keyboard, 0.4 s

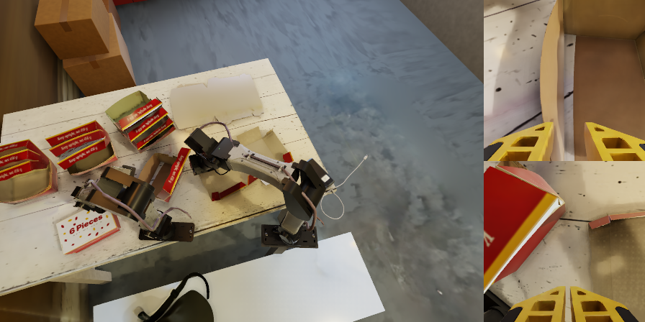R -144 831 408, -43 87 25, 85 30 43, 2. L -383 928 374, 34 66 67, 94 -19 -29, 20. Camera 989, 1 89 46, 100 -2 0

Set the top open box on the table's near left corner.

R> x1 L> x1
